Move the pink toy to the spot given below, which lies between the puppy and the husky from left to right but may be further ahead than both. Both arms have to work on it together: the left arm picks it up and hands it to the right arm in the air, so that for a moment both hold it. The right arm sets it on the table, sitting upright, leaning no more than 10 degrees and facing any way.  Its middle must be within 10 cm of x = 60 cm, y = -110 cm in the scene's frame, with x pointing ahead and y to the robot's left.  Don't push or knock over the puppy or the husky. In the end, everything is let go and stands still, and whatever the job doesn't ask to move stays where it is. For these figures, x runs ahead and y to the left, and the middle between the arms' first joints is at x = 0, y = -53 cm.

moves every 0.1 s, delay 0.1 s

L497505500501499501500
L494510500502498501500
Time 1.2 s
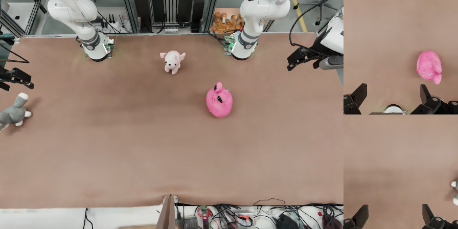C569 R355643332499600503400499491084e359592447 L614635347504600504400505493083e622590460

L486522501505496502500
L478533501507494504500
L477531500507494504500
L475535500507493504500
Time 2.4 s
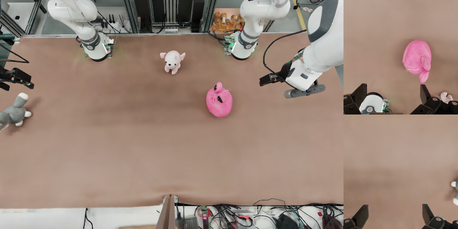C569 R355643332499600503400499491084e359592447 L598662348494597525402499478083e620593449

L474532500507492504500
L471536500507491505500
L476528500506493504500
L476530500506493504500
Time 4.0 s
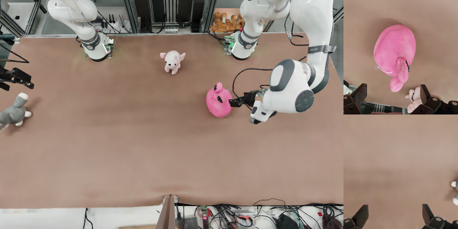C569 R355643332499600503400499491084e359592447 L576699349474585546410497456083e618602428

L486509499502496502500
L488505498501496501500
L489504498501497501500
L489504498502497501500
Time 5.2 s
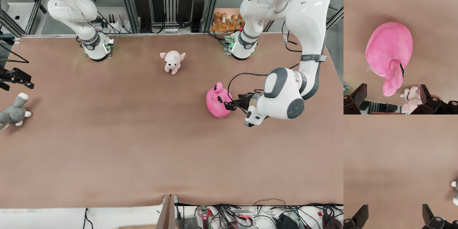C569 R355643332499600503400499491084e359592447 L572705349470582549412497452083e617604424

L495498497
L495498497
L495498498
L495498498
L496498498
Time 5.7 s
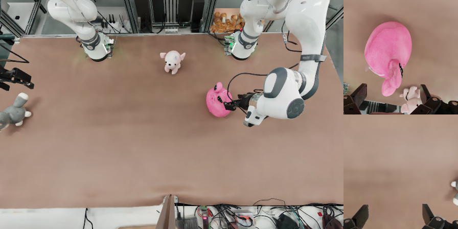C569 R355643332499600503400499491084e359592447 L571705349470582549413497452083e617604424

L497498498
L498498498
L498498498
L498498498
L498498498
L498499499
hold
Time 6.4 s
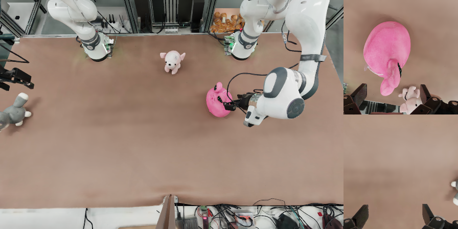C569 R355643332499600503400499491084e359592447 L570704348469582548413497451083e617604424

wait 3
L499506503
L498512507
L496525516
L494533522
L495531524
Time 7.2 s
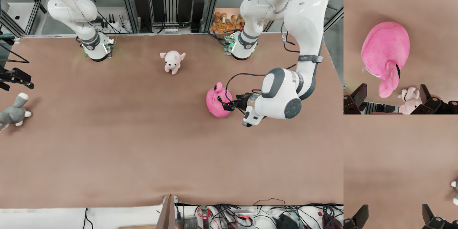C569 R355643332499600503400499491084e359592447 L569707349469582548413497450083e616604424

L495528523
L496522520
L497518518
L498515516
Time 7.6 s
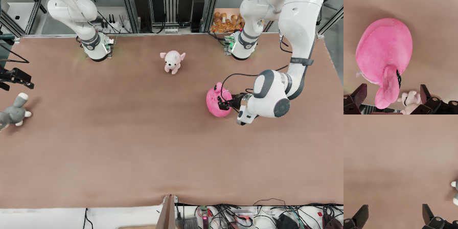C569 R355643332499600503400499491084e359592447 L567716354469582549414498450083e616604424

L499512515
L499510513
L499509512
L499508512
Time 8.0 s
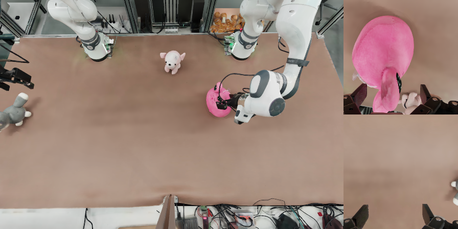C569 R355643332499600503400499491084e359592447 L565720356469582549414498449083e615604424

L499508512
L500509512
L501507510
L501504509
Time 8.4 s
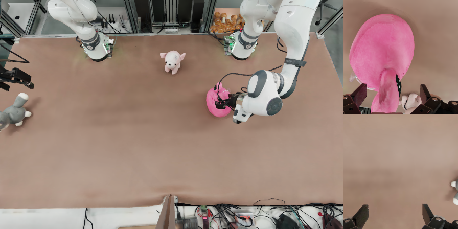C569 R355643332499600503400499491084e359592447 L565722358469582549414498449083e615604424

L502502508
L502501507
L502501507
L502501507
L502501507
L502501507
L502501506
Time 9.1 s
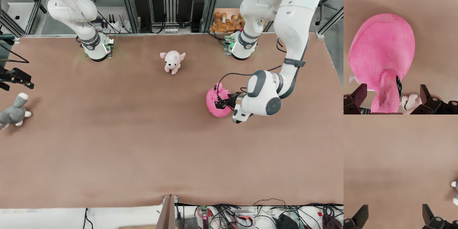C569 R355643332499600503400499491084e359592447 L564723359469582549414498449083e615604424

L502499505
L502497504
L502497502
L501497502
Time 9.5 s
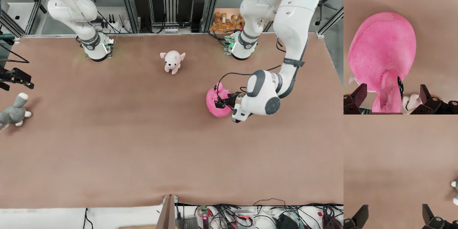C569 R355643332499600503400499491084e359592447 L565723360470582549413497450083e615604425

L501497502
L501497502
L502497502
L502497502
L502497501
L501498501
L501498501
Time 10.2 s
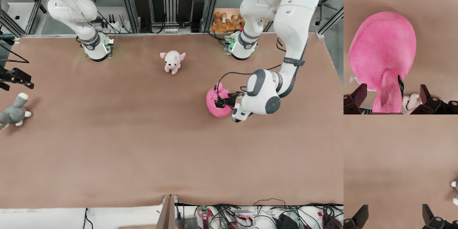C569 R355643332499600503400499491084e359592447 L565723360470582549413497451083e615604425

hold
hold
hold
hold
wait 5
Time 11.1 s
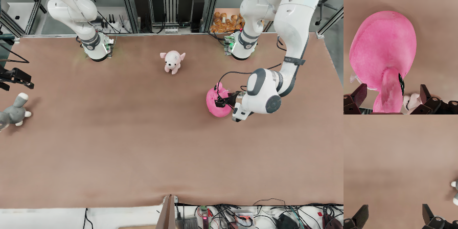C569 R355643332499600503400499491084e359592447 L565722360470582548413497451083e615603426

hold
L501501499500499500460
L501501499500499500460
L500501500501500500460
L500500500501500500460
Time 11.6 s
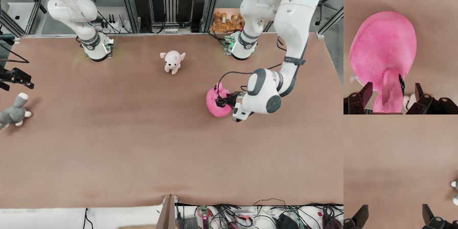C569 R355643332499600503400499491084e359592447 L565723360469582548413497450060e615603426

L500500500501500500460
L500500500501500500460
L500500500501500500465
L499500500501500500467
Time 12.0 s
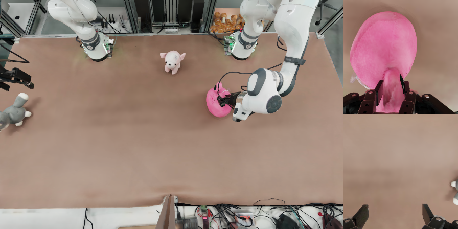C569 R355643332499600503400499491084e359592447 L565723360469582548413497450033e615603426

L499500500501500500467
L499500500501500500467
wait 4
R505502502 L499495500
R509503505499499500500 L499491500
R522507511497498500500 L497480500
R534510517495497500500 L496470499
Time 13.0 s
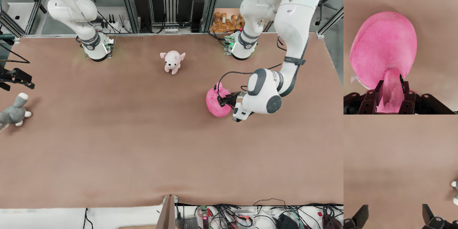C569 R355644332499600504400499490084e360592448 L565722360469582549413497450032e615603426

R533509519495498500500 L496469498
R536509525494498500500 L488468498499497499490
R537509528494498500500 L481470499499494499490
R539511529493498500500 L475472500500493498490
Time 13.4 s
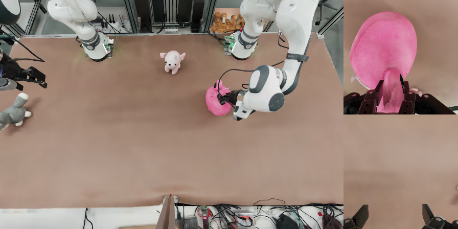C569 R365647335498600500401498487084e361591454 L563715360468581549413495450032e615602428

R541512530493498500500 L466476501500492498490
R541513530493498500500 L459480500501491498490
R540513530493498500500 L453483500500490498490
R529510524494499500500 L464489498500492498490
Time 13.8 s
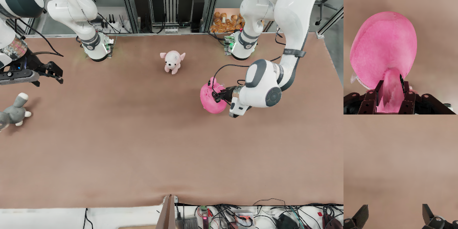C569 R377651341498600494401497483084e362590463 L553709361465581547417496445032e614600431

R528509523494499499500 L464491496499492498490
R530509523494498499500 L462491494499491498490
R535511524494498499500 L456490493499489498490
R530508521495499499500 L462492493499491498490
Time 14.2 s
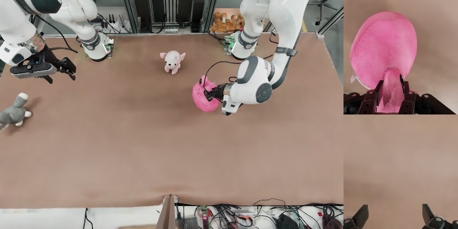C569 R386654346498599490402496480084e362589471 L542706362462581545421496439032e612600431

R531508522495499499500 L460492494499491498490
R532508523494498499500 L457493493499490499490
R536510524494498498500 L452492492499489499490
R530508521495499498500 L460495492499491499490
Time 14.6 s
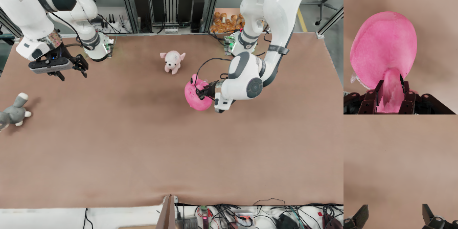C569 R396657351498599486403495478084e363590476 L530704362459581541426497433032e610600432

R531508523494499498500 L458495493499491499490
R532508523494499498500 L456494492500490499490
R536509525494498498500 L450493492500489499490
R530507522495499498500 L458494492500491499490
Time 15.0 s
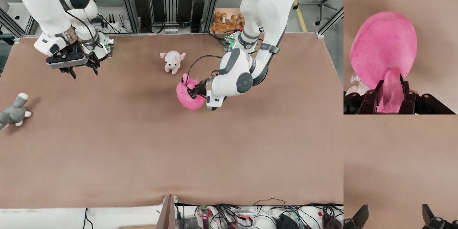C569 R405661356498598481403494475084e363590481 L519702363456582538431497427032e607601432

R530507522495498498500 L456494492500491499490
R532508522494498498500 L454494491500490499490
R536509523494498498500 L449493491499489500490
R529507521495499498500 L457494492499490500490
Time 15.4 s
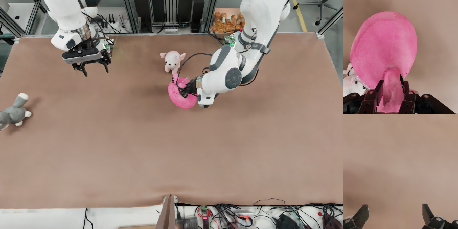C569 R415664361499597477404493472084e363591484 L507700363454582534437497422032e604602431

R529507522495499498500 L455494493500490500490
R530507522494499498500 L454493493500490500490
R534508523494498498500 L449492492500489500490
R528506520495499498500 L456493492500491500490
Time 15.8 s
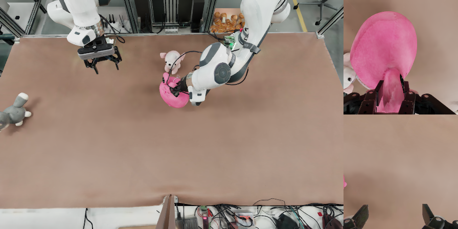C569 R425667366500596473405492470084e363591487 L495698363451582530444497417032e600604431

R528507521494499499500 L455494492500491500490
R529507521494499499500 L453494492499490500490
R531508521494498499500 L450493491499489499490
R525506519494498499500 L457494492499491499490
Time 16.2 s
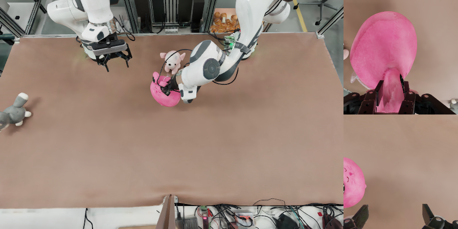C569 R435671371502595469406491468084e364592488 L483696363448581527451498413032e596606430

R521504516494499499500 L461495492499492499490
R517503513494499500500 L467497490498493498490
R515502511495500500500 L471498488497494498490
R512501510495500500500 L474499489497494498490
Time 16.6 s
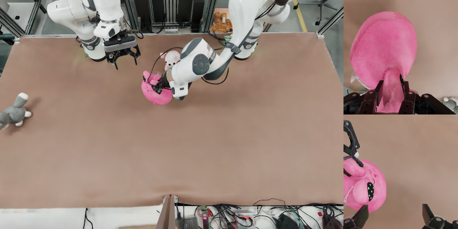C569 R443674376503594467406491466084e365592489 L473694364446581524457498410032e592608429

R510500508495500501500 L477499489497495498490
R507499506495500501500 L480500490497495497490
R504499504496500501500 L485500489497496497490
R504499503496500500500 L486500489497496498490
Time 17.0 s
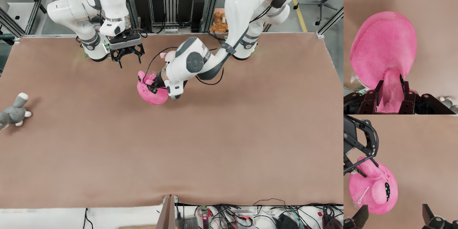C569 R447675378504594465407491465084e365592490 L467693364445581523460499408032e590610428

R504499502496500500500 L486500489497496498490
R505499503496500500500 L486501489497496498490
R506500504496500500500 L485501490497496498490
R504499503496500501500 L487501490497497498490
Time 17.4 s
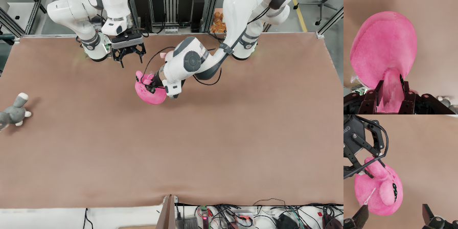C569 R449675379504593464407490465084e366592490 L465692364445580522461499408032e589611427

R502499502497500501500 L490501490497497497490
R501498501 L493502489497498497490
R500498500 L494502489497498497490
R500498500 L495502490497498498490
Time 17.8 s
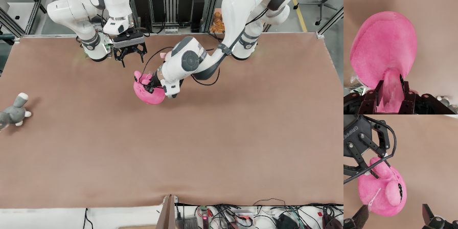C569 R449675380504593463407490464084e366592490 L463692364445580522462499407032e588611427

R500498500 L495502491497498497490
R500498500 L495501491497498497490
R500498500 L495501491497498498490
L495501491497498498490
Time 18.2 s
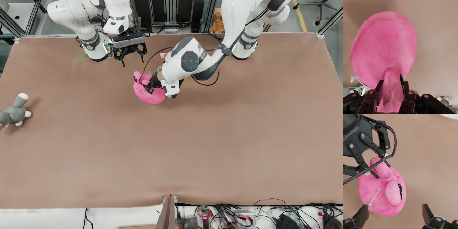C569 R450675380504593462407489465084e366592490 L463692364445581521462499407032e588611427

L496502492497498498490
L496502492497498498490
R498499501 L496502492497498498490
R498499501 L496502492497498498490
R498499501 L496502492497498498490
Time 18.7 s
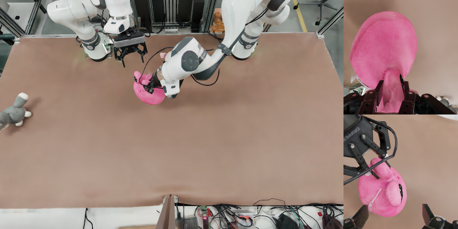C569 R450675380504592462407489465084e366592490 L463692364445581521462499407032e588611427

R499498501 L496501492497498498490
R499498501 L496500494
R499498500 L496500496
L498500497
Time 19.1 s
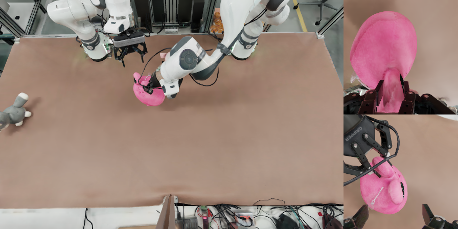C569 R450675380504592461407489465084e366593491 L463693362446582519464497407032e587612427

L499500497
L499500497
L499500498
L499500498
hold
hold
L499500498
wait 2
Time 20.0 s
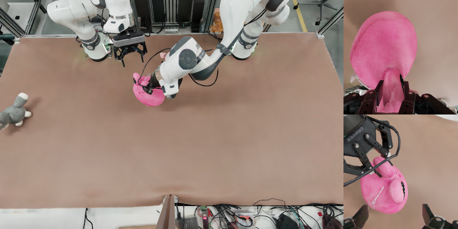C569 R450675380504592461407489465084e366593491 L462693362446582518464497407032e587612427

hold
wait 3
R499507498500501500500
R500513496
R501525490499501499500
